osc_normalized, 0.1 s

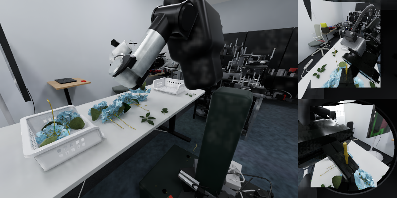R 370 40 330, 41 88 -24, 91 -42 0, 0. L 367 36 372, 30 -89 -34, -95 -30 -5, 0. Camera -301 685 451, 62 -70 -37, -75 -66 0

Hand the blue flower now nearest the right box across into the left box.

[-0.002, 0.001, -0.002, 0.000, 0.000, 0.000, 0.11, 0.000, 0.000, 0.000, 0.000, 0.000, 0.000, 1.00]
